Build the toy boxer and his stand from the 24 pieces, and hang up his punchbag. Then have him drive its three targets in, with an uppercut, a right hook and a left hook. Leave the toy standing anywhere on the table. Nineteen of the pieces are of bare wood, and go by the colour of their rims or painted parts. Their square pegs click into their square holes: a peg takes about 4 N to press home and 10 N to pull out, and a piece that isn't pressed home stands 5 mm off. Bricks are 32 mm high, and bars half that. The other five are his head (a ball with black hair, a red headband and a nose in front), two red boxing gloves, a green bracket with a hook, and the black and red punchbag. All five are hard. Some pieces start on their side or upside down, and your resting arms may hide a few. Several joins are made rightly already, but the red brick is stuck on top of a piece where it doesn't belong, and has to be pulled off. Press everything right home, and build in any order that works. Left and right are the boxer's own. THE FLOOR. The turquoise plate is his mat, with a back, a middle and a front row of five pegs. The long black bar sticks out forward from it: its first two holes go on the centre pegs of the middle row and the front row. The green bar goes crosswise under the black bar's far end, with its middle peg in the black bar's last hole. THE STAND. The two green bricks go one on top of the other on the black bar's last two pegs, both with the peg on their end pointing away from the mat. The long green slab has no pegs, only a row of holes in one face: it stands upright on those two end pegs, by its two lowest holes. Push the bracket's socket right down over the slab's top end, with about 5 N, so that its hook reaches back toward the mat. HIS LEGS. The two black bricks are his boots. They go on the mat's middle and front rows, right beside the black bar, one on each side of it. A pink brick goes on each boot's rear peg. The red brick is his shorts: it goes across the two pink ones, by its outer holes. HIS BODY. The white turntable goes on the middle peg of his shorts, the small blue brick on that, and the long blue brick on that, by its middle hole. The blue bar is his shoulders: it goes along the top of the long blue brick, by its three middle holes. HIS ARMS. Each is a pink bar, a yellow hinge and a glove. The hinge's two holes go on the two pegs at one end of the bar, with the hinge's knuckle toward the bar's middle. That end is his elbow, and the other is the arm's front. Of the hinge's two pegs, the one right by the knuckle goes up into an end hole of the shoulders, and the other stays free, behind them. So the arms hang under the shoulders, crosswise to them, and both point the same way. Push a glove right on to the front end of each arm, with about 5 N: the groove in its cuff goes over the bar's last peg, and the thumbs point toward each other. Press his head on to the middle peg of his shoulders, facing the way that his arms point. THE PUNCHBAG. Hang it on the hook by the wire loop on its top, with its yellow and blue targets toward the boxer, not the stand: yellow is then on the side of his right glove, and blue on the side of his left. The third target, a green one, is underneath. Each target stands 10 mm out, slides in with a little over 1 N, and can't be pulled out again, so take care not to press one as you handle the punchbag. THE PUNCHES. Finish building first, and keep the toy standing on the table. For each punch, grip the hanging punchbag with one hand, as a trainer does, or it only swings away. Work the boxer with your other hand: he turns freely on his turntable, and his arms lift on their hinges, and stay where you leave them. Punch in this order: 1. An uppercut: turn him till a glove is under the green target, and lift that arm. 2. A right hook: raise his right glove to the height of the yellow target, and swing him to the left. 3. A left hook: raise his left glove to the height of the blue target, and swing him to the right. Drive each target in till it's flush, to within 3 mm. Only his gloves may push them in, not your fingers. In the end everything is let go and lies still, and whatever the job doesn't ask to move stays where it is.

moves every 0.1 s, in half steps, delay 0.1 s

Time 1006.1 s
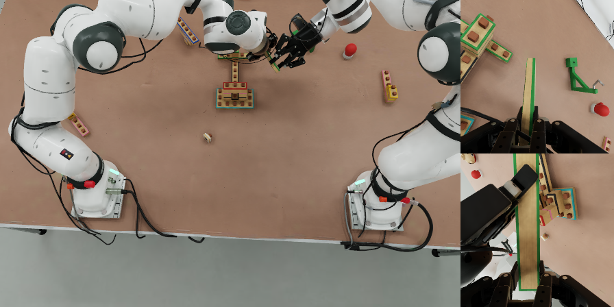C570 R538732420424551460563571470032e624628356 L535748449534585540577450539016e412650380

R502504500
R502504500
R504504500
R504504500
R504504500
R504504500
R504504500
R504504500498502498524
R504504500498502498524
R504504500498502498524
R502502502498502500518
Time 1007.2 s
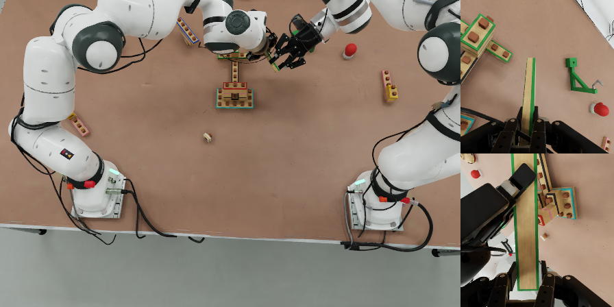C570 R538732420424551459564571470045e624628356 L534747449534585541577450539016e411650380

R498496506500500500505 L504508492
R496494508 L504512490
R496494508 L504514490
R496494508 L504512490
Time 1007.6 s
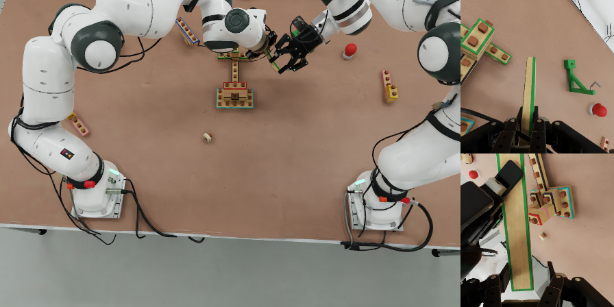C570 R539733419424551459564571469056e624628356 L534746450534585541577450539016e411649380

R496494508 L504510494
R496494506 L506506496
R496496504 L506504500
L506504500
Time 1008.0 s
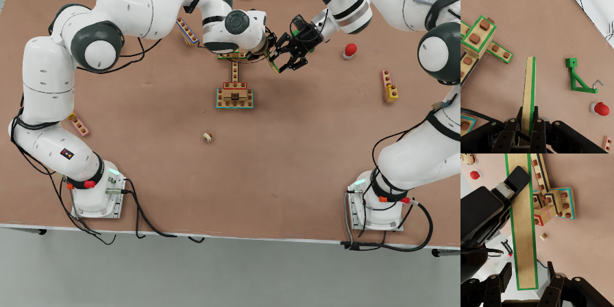C570 R538732420424551460564571469056e624628356 L534747449534585540578450539016e411649380

L506504502
L506502502
L504502504
L504500504
